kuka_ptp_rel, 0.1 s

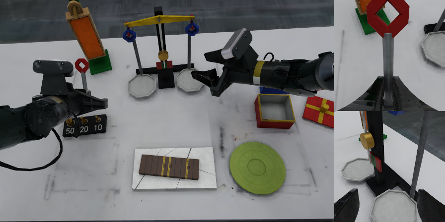R joints 9 116 -55 -64 -52 31, 429 -76 107, 52 79 -34, 83 -56 -3, 66. L joints -14 87 -32 -23 -11 15, 360 225 109, 73 -8 -68, -12 -99 -1, 10. Camera 17 -2 569, 52 5 -85, -2 -100 -7

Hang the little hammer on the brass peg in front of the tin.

R: PTP_REL {A1 0.15, A2 -1.50, A3 2.50, A4 -1.13, A5 0.13, A6 -0.69}
R: GRIP(66.8)
L: PTP_REL {A1 -1.17, A2 1.29, A3 -0.24, A4 -2.30, A5 -3.87, A6 0.63}
L: GRIP(0.0)
